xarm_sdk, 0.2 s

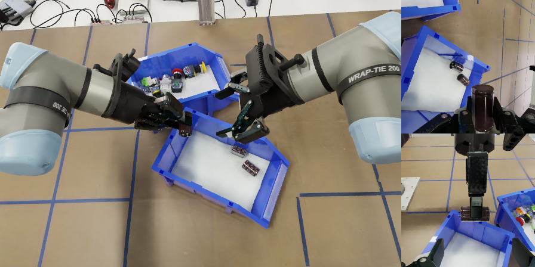R 428 -22 294, 0 76 -65, 100 -1 0, 87. L 431 54 262, 0 -74 -67, 0 -67 74, 27. Camera 176 -7 766, 41 4 -91, -2 -100 -5
right.set_servo_cartesian([427.8, -21.5, 293.6, -179.9, -49.8, 89.5])
right.set_gripper_position(843)
left.set_servo_cartesian([431.0, 54.1, 261.7, 132.4, 0.1, -0.2])
left.set_gripper_position(266)

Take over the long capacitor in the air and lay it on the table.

right.set_servo_cartesian([427.7, -43.3, 314.2, -180.2, -49.9, 89.7])
right.set_gripper_position(850)
left.set_servo_cartesian([424.3, 143.1, 256.5, 141.6, -0.1, -0.2])
left.set_gripper_position(3)
